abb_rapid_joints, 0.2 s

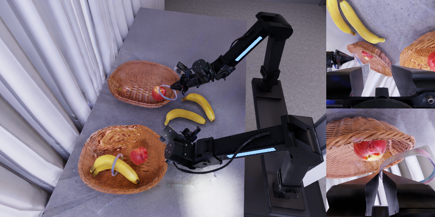R joints 18 104 47 23 16 27, 452 -152 126, 84 -1 -55, 18 95 26, 5. L joints -1 106 66 -21 46 18, 406 123 160, 32 -72 -62, 60 66 -45, 40. Camera 407 532 958, 7 -55 -83, -99 -13 0
T_ROB_R: MoveAbsJ [17.9,104.2,46.8,22.8,16.3,27.4], vmax, fine, tool0;
T_ROB_R: g_MoveTo 4.9;
T_ROB_L: MoveAbsJ [-1.3,105.9,65.7,-21.0,46.4,17.7], vmax, fine, tool0;
T_ROB_L: g_MoveTo 40.1;

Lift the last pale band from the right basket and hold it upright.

T_ROB_R: MoveAbsJ [20.8,99.4,36.4,34.4,14.4,26.4], vmax, fine, tool0;
T_ROB_R: g_MoveTo 0.0;
T_ROB_L: MoveAbsJ [-4.1,103.9,59.9,-12.9,51.4,11.5], vmax, fine, tool0;
T_ROB_L: g_MoveTo 40.5;
